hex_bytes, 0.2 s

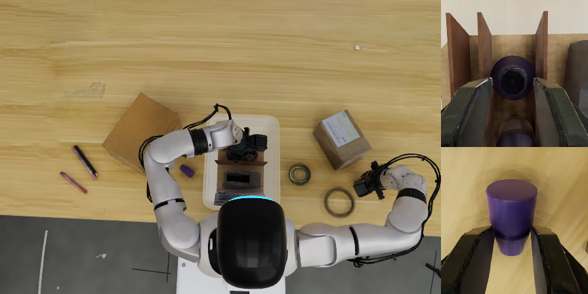R 417 1069 234, -8 98 16, -43 -18 88, 22. L 79 1017 308, 41 91 -3, -6 0 -100, 27. Camera 1091, -1 95 30, 100 1 0

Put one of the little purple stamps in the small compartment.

9438B362B8B788C8BFE9F83480C7837EB7A880BAC1
